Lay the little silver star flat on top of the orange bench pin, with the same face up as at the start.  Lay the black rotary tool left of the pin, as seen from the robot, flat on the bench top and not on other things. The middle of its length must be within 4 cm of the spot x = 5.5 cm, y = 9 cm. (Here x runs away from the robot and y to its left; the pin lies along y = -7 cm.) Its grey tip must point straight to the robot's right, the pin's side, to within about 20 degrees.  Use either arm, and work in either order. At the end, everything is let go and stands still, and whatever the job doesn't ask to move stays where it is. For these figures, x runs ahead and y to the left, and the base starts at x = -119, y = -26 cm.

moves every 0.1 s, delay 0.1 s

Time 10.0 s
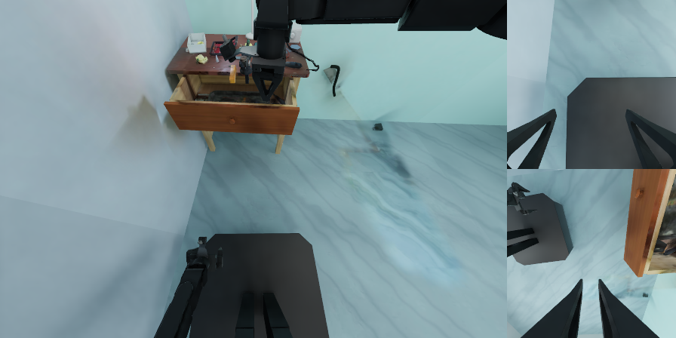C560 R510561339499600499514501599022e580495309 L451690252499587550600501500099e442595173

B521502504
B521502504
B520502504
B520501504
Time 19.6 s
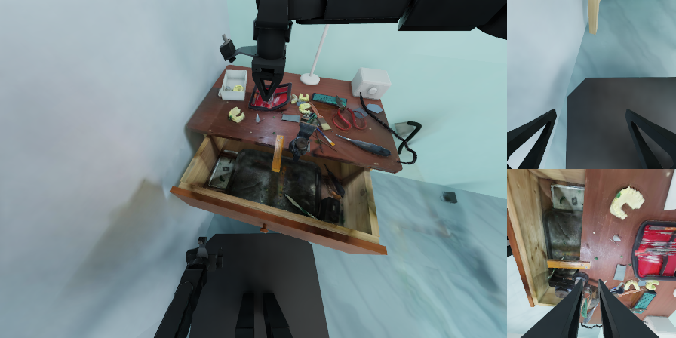C560 R510561339499600499514501599022e580495309 L451690252499587550600501501099e442595172

B520502505
B520501505
B515501503
B510501502
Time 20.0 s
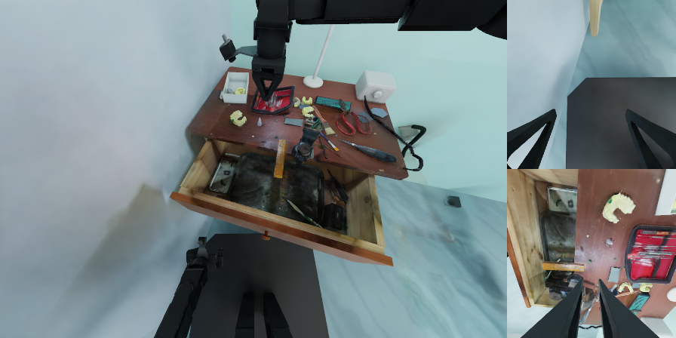C560 R510561339499600499514501599022e580495308 L451690252499587550600501501099e442595172

B506501501
hold
hold
hold
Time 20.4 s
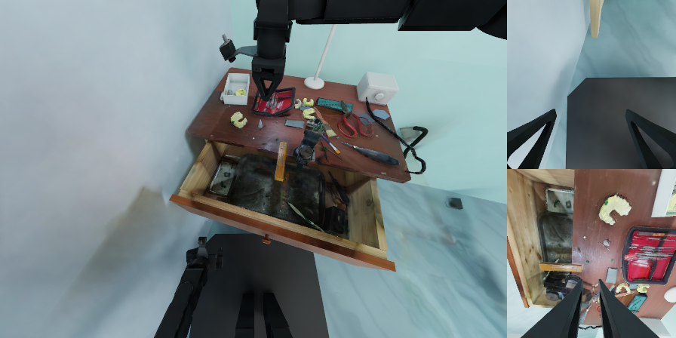C560 R510561339499600499514501599022e579495309 L451690252499587550600501501099e442595172

hold
R495514498500496500500
R490529496500492500500
R487540493498491499500e479509508
R493533493497495498500e481501505
R497528497499495497500
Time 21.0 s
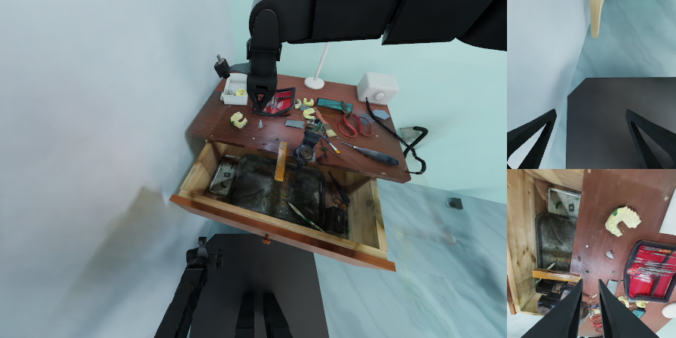C560 R505572337500600499503501600022e575498311 L451690252499587550600501501099e442595173

R494527500501493500500
R493533499500494499500
R495532494497495498500e485513505
R498526497e488509504
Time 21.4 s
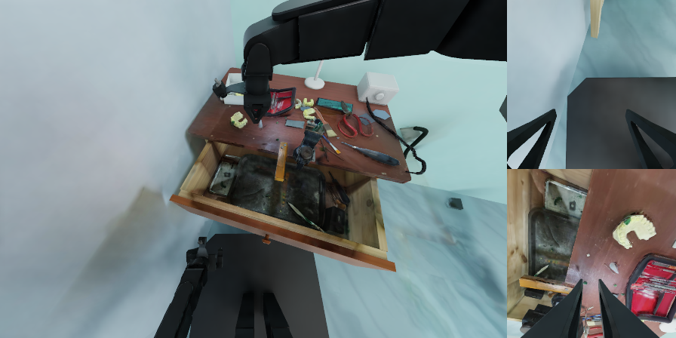C560 R502581336499600499493501600022e570501312 L451690252499587550600501501099e442595173

R501520501
R501518502
R501519500
R500517499
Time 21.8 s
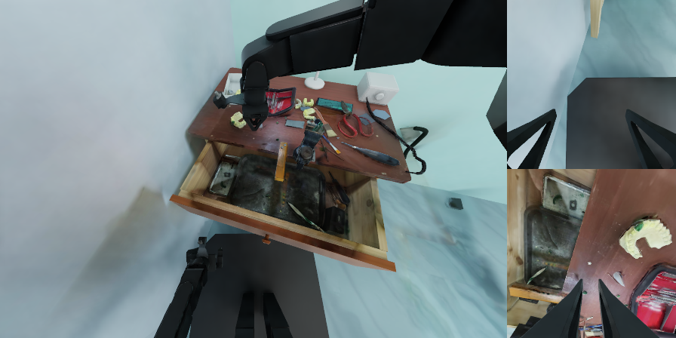C560 R502586336500600500492500600022e568503313 L451690252499587550600501501099e442595173

R501514500
R501513500
R501514499
R501514499
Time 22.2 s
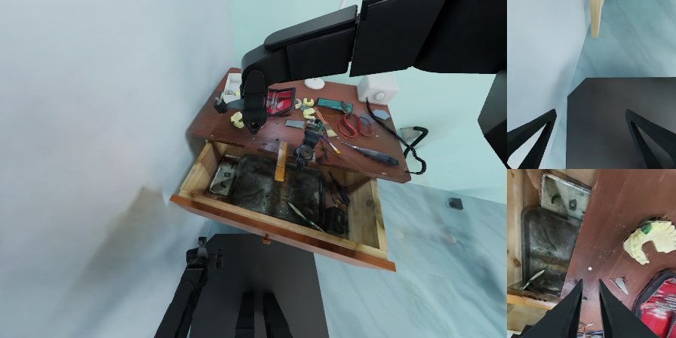C560 R501589336500600500492500600022e567505314 L451690252499587550600501501099e442595173

R501512499
R502509500
R501506501
R501506500
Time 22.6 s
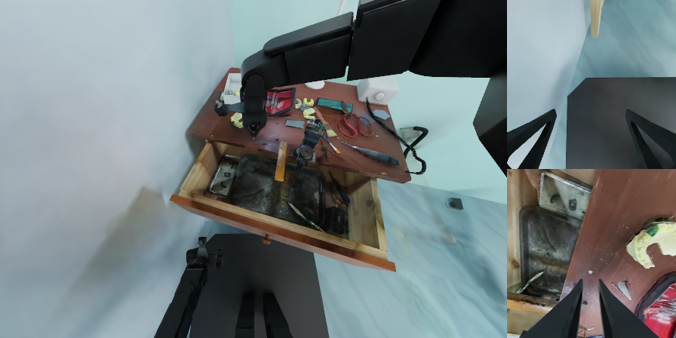C560 R501591336500600500492500600022e566506314 L451690252499587550600501501099e442595173

R501506500
R502506499
R502506499
R501506500
R501506500
R502506499
R502506499
R502506499
R502506499
R502506499
R502510499
R503514498
R503515498
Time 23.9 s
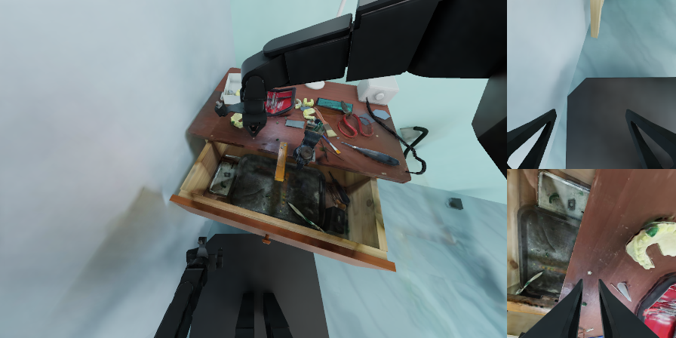C560 R501593336500600500492500600022e566507314 L451690252499587550600501501099e442595173

R503512499
R502510500
R502510501e503512501
R502510500e503512501
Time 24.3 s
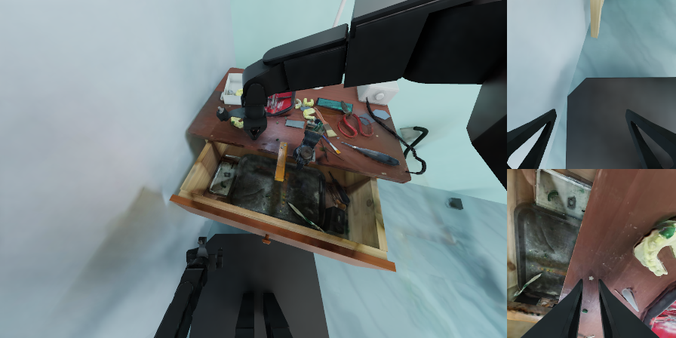C560 R502595336501600500492500600022e566509314 L451690252499587550600501501099e442595173

R499509499
R501507501
R502509501
R502509501
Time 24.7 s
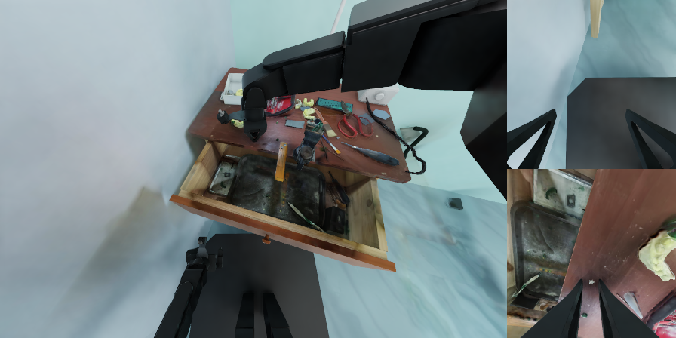C560 R502597335501600500491500600022e566511314 L451690252499587550600501501099e442595172

R501508501
R502508501
R501508500
R502508500
R502508500
R502508500
R502508500
R502508500
R501508500
R501508500
R502508500
R501508500
R502508500499501501495
R502508500499501501495
R502508501499501500495
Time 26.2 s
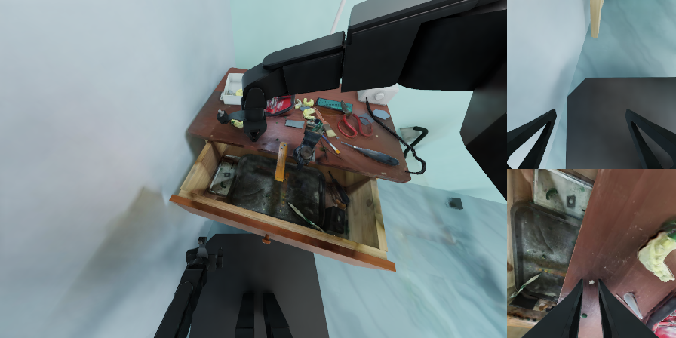C560 R501597335500600500491500600018e566511314 L451690252499587550600501501099e442595173

R503508501500502500495
R503508502500502500495
R504508501499502499495
R504508500499501499495
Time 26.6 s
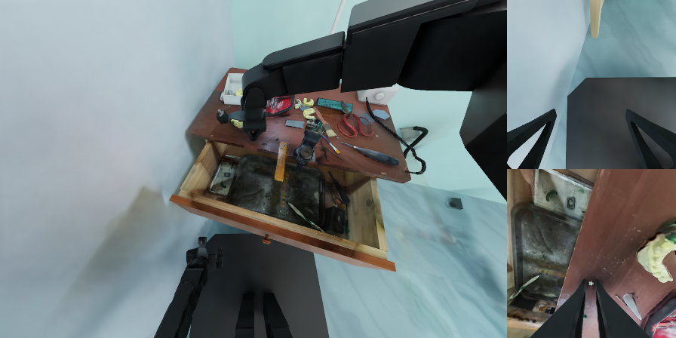C560 R501597335499600500491500600012e566511314 L451690252499587550600501501099e442595173

R503508501499502500495
R504508501500502499495
R504508501500502499495
R504508501
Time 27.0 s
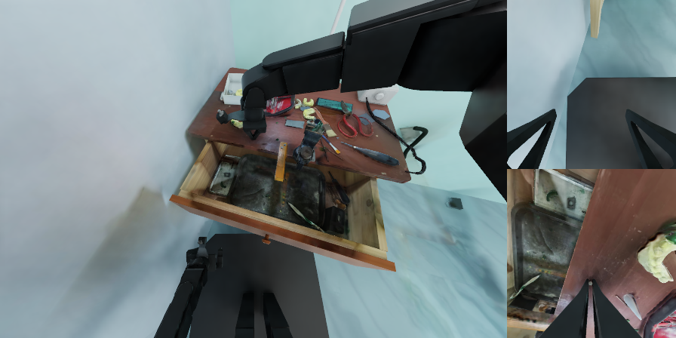C560 R501597335499600500491500600005e566512314 L451690252499587550600501501099e442595173

R504508500
R504497500499501499507
R504485500
R502474501
R501467503
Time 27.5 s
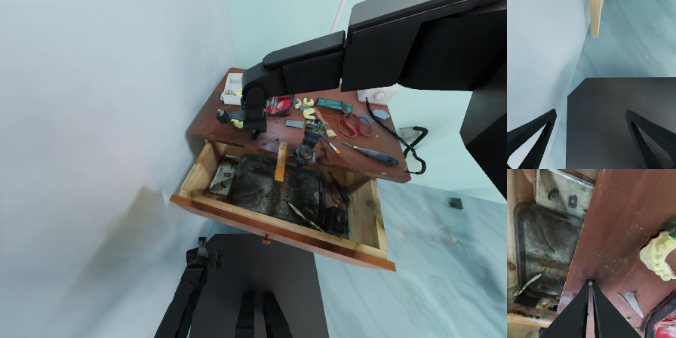C560 R502594336502600499492501600005e566510314 L451690252499587550600501501099e442595173

R500477501
R502491498
R505498497
R504499497
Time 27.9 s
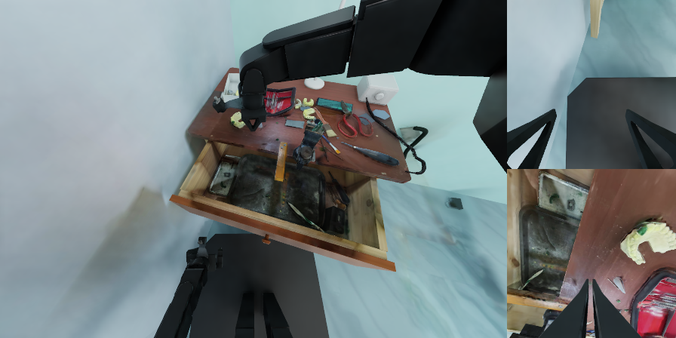C560 R501588337501600501492499600005e567506314 L451690252499587550600501501099e442595173

R504500497
R504500497
R504499497
R504499497
R504499497
R504500497
R504500497
R503499499
R502499498
R502499498
R502500498
R502499498
R502499499
R502499499
R502500499
R502499499
R502499499
R510499486500499501500
R518499473499498501500
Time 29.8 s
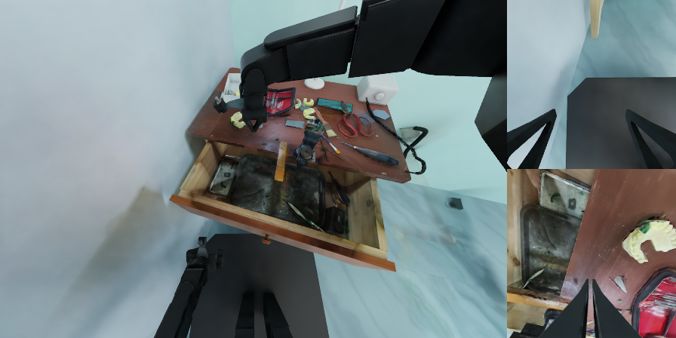C560 R502588335501600500493500600005e569506313 L451690252499587550600501501099e442595173

R523498464499495500500
R515497477500496500500
R514497476500496500500
R519499473501497500500
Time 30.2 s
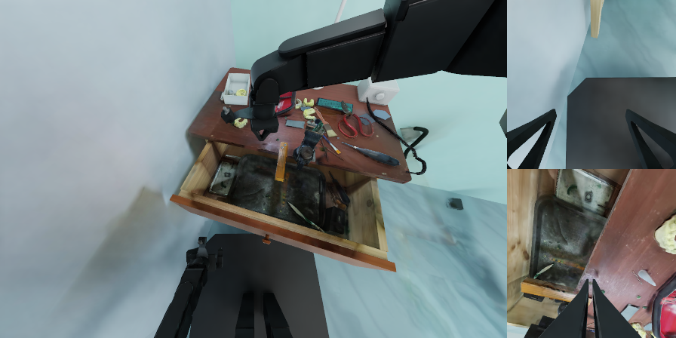C560 R508588325500600499489501599005e578505312 L451690252499587550600501501099e442595172

R524498465500495500500
R517499475499496500500
R515499476500496500500
R518498475501497499500
